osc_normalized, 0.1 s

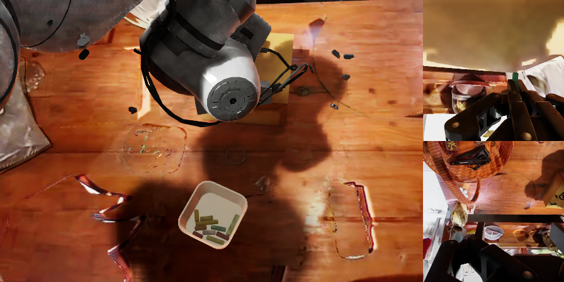R 349 -331 418, 50 2 -87, -2 100 1, 89. L 672 70 109, 84 14 -52, -16 99 0, 7. Camera 7 -8 857, 48 9 -87, 4 -100 -8

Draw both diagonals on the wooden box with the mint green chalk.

[0.000, 0.000, 0.000, 0.000, 0.000, 0.000, -1.00, 0.000, 0.000, 0.000, 0.000, 0.000, 0.000, 1.00]
